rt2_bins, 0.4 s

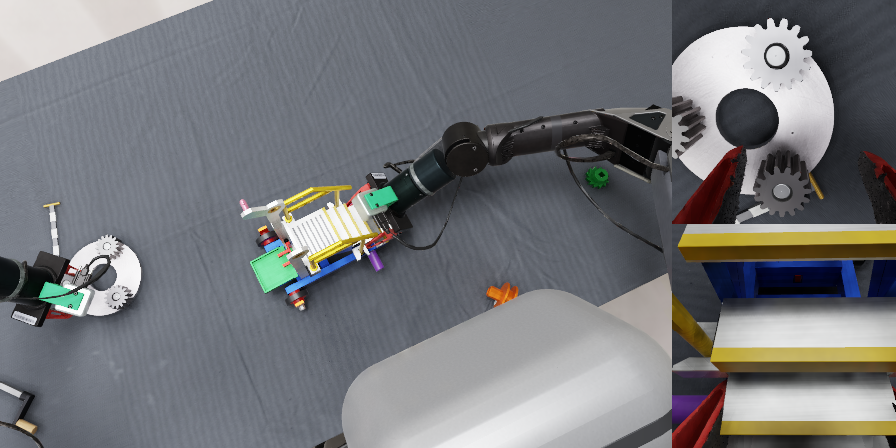R 386 -62 49, -3 78 -62, 100 3 -1, 72. L 487 431 68, -12 -13 -98, -73 68 0, 59. Camera 217 68 923, 21 -10 -97, -44 -90 0

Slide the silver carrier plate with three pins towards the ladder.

0 126 122 127 128 129 125 167 128 128 128 128 128 128 88
